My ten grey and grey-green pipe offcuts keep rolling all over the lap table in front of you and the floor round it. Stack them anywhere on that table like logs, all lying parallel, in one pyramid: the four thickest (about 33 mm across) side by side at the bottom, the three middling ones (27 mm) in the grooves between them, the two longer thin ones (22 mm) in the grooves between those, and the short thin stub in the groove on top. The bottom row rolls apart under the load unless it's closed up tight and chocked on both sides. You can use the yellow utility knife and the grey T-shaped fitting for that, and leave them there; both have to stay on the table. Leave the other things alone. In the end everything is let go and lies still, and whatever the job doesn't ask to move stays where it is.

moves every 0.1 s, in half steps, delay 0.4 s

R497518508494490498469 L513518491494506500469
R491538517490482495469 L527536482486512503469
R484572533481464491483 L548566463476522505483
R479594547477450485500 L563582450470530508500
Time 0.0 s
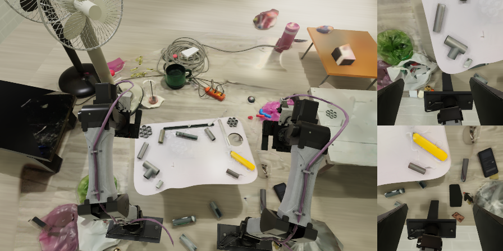C557 R585671341506588548599499489087 L447672355503588547600501492087

R475616554475438482500 L572596439469536510500
R474626558475430478500 L574602437469540510500
R473632554476428475500 L574606431469542512500
R475632552478426475500 L574606429471544512500
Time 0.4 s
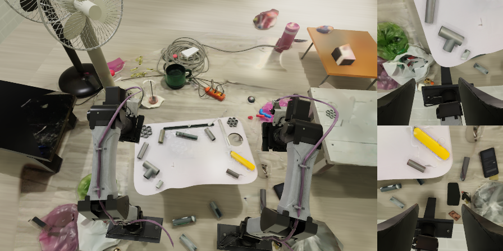C557 R583679344503591542600497499057 L453681351506593535599500483057

R477630548482426475500 L574606427477546511500
R477626548486426475500 L572606427479546509500
R480612539489434479500 L567608424481548509500
R484600529489442481500 L567610422483548509500
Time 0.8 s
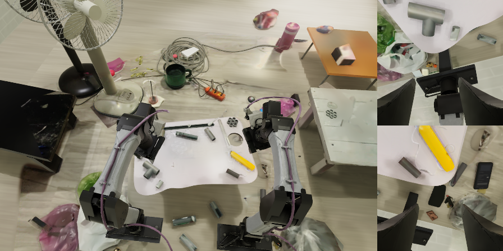C557 R578702354498596529594492534057 L467700340506599511591499458057

R493576518489460487500 L563614416483548509500
R497558510487474491500 L559618414483548509500
R499532508494484494500 L555618412486546507500
R499514508498490496500 L553620411488546505500
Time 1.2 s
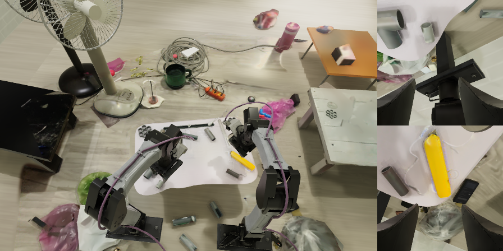C557 R573723361498598521575487565057 L481719328502600498574497432057

R498502506502494496500 L547622413492542500500
R496502506502494498500 L543626419494540498500
R496502506 L538632432498532496500
R496502506 L536636442502528494500
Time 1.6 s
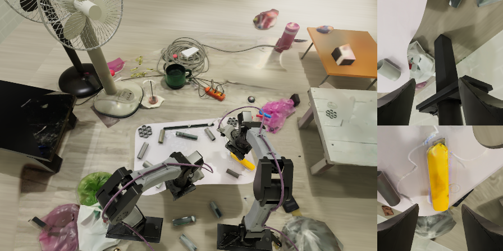C557 R573732362499599515566489575057 L493740316496600493549496413057

R496502504 L529638458505516492500
L522638473509508489500
L509624485509500491500
L498610492510498497500
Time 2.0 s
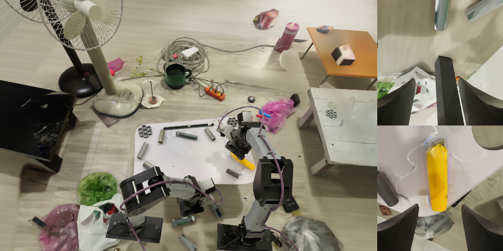C557 R573732362500599515564488576057 L504763305499600495525495403057

L492584497506496504500
L490564499504496506500
L502534502502496504500
L516514505
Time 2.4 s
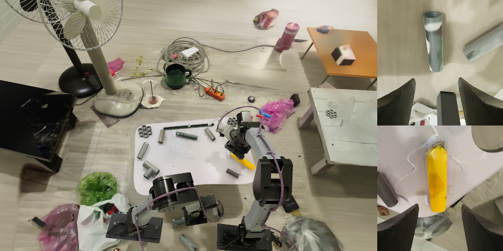C557 R573732363500599516563488577057 L511787301510600499517498401057

L518504505504496496500
L510502503
L508502501
L506502500
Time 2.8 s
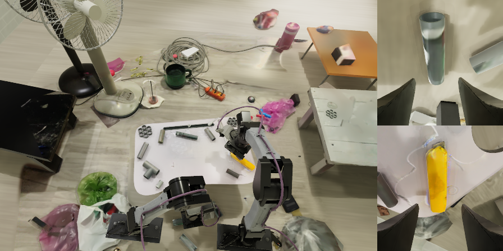C557 R573732363500599516563488577057 L508797300506600501518499402057

L506502500
L506502500
L504502502
L504502502
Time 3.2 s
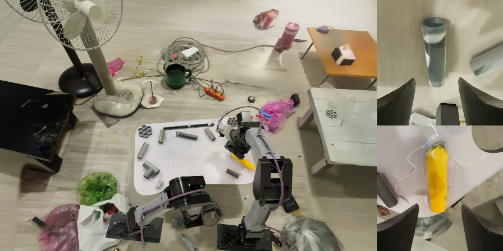C557 R573732363500599516563488577057 L509797301507600501519500402057

hold
hold
hold
R508520498494502500500
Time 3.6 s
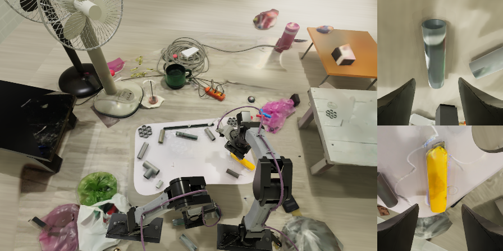C557 R573732363500599516563488577057 L510797301507600502519501402057

R514536495490502499500
R514534495490502499500
R512518495
R510502497
R508498498
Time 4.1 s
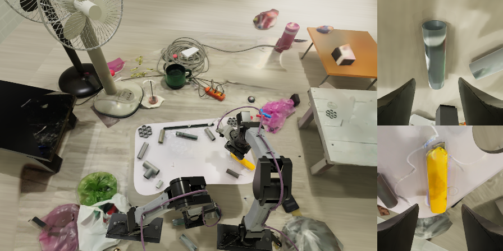C557 R573734363500599514563489577057 L510797301507600502519501402057

R508498498
R508498498
R506498500
R508512500498502500500
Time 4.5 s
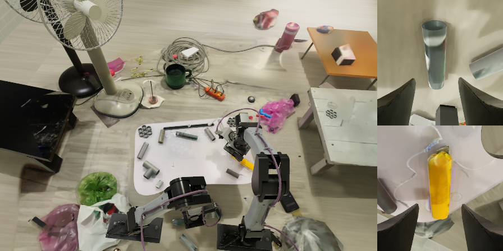C557 R573738362500599511563492577057 L510797301507600502519501402057

R508524498494502500500
R506526498492502500500
R502532496490502501500
R500528498492500500500
R500524500494500500500
R500520502494500500500
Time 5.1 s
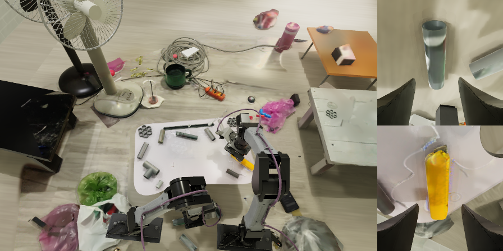C557 R574739362501600510563492577057 L510797301507600502519501402057

R500516502
R500516504496500500500
R500516506496500500500
R500514506
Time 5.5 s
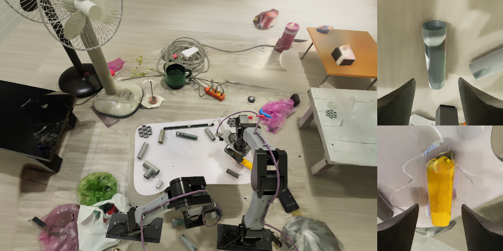C557 R574743361501600505563496577057 L510797301507600502519501402057

R500508508
R501502510
R501500510
R500500508
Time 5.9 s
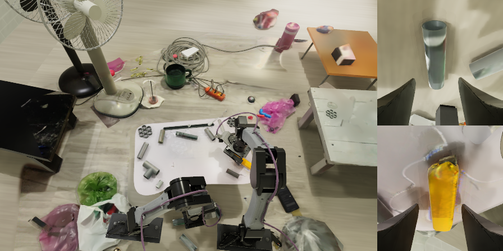C557 R574746360501600502563498577057 L510797301507600502519501402057

R500500508
R500500508
R500500508
R500498508
R501496510
R501494510
R500494508
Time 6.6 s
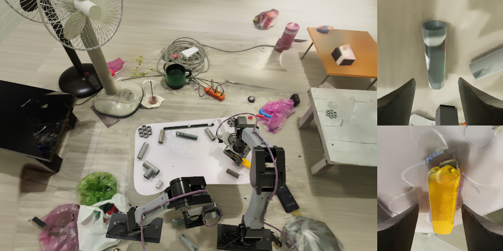C557 R574747360501600501563499577057 L510797301507600502519501402057

R500496504
hold
hold
R500498502500500500460
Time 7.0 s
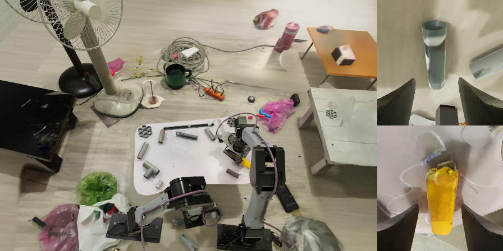C557 R574747361501600501563499577057 L510797301507600502519501402057

R500500500500500500460
R500500500500500500462
R500500498498500500473
R500502498498500500473
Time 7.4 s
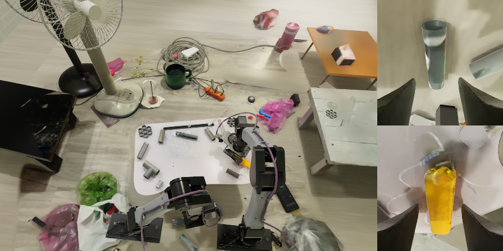C557 R574747361501600502563498577048 L510797301507600502519501402057

R500500498498500500473
R500486498502500500490
R500474498508500500490
R500446500516500501490
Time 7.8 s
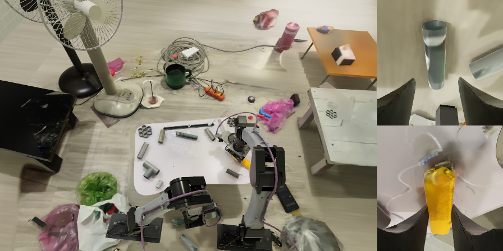C557 R574747362501600502563498577029 L510797301507600502519501402057

R500420498522500501490
R494404498526504500490
R488408493524508501490
R471438488514520503490
R455460487506528508490
R423470491505540512490
R398470498505550516490
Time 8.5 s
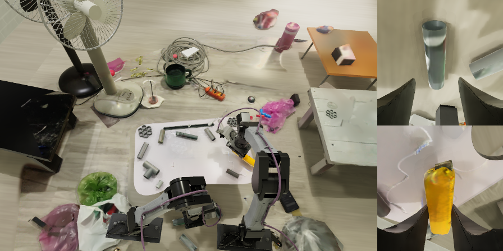C557 R574737364501599514564489576029 L510797301507600502519501402057

R370474500505562518490
R356482499501574520490
R363496492495576520490
R379504490493574518490
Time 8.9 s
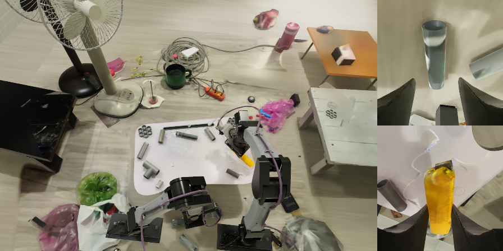C557 R568732363500599515573490567029 L510797301507600502519501402057

R409512490493564514490
R429514492493554510490
R453526491490540507490
R467534492488526503490
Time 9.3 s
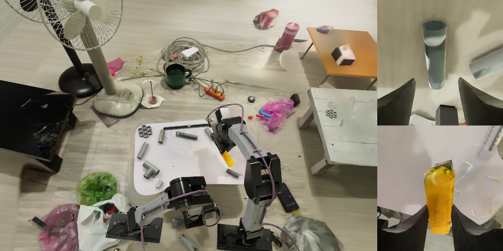C557 R548730364497599517590495542029 L510797301507600502519501402057

R478524493492516500490
R480510495496508500490
R482496497
R484492499
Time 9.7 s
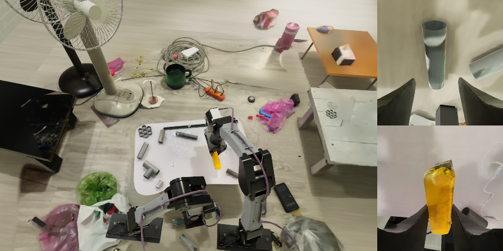C557 R539734363497599512598500519029 L510797301507600502519501402057

R486494497
R486494495
R488494497
R494496498
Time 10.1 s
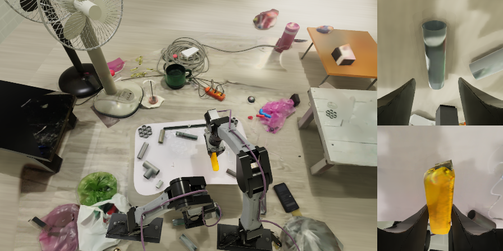C557 R538736363498600510599500514029 L510797301507600502519501402057

R498496500
hold
hold
R500510500498500498490 L494514500498500504500
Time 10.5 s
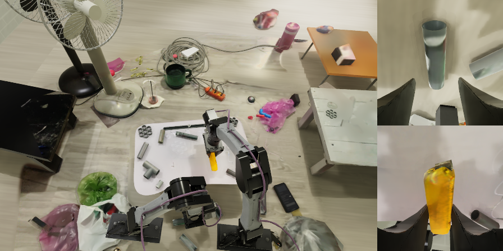C557 R536736363498599510599501514029 L510797301507600502519501402057

R500522500496500496490 L486528503498500506500
R500534500492500497490 L484542503499500508500
R502540498490500495490 L484542501499500508500
R502536496490500495490 L490538503499500508500
R502522498496500496490 L496522504
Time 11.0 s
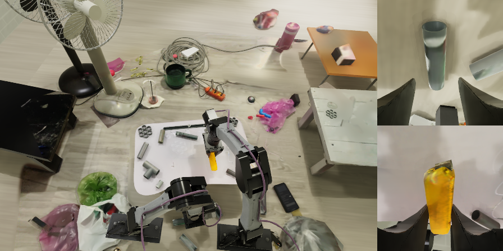C557 R536736363498599510599501514029 L510798301507600502519501402057

R500518502498500498490 L498518504
R500518500496500498490 L498516504498498502500
R502520498 L494518504
R502522498496498498490 L494518504498498504500
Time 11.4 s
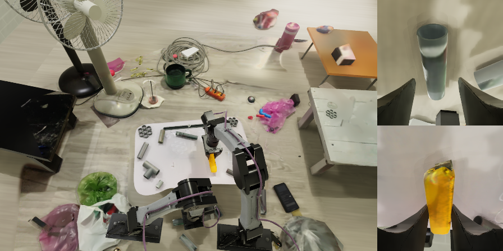C557 R536741362500600505599499514029 L508805300502600501519500402057

R502516500 L494512504
R500518500496498498490 L496512502
R500520500 L494514502
R500520500496498498490 L494514502500498504500
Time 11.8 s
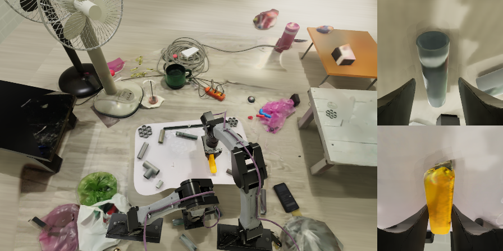C557 R536743362501600504599499514029 L508808301501600500519500402057

R500514500 L494508502
R500512502 L496504502
R500508502 L492500502
R500508500 L490500501
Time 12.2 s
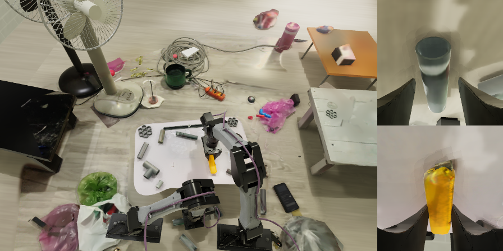C557 R536744362501600502599499514029 L508811301500600500519500402057

R500508500 L490500501
R502508500 L490500501
R502508500 L490500501
R500504500 L492500500
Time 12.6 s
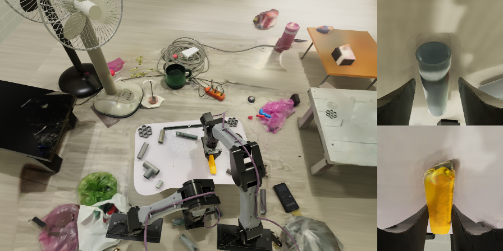C557 R536745362501600502599499514029 L509811301500600500519500402057

L494500500
L494500500
L496500500
hold
hold
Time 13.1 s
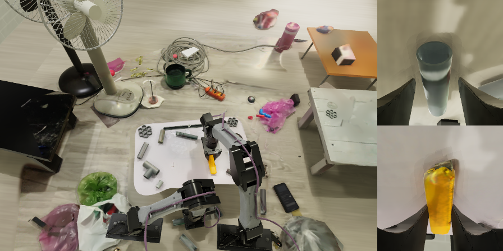C557 R536746362502600501599498514029 L508811301500600500519500402057

hold
R500502500500500500520 L498500500500500500460
R500500500500500500520 L498500500500500500460
R500500500500500500517 L498500500500500500462
L498500498500500500470
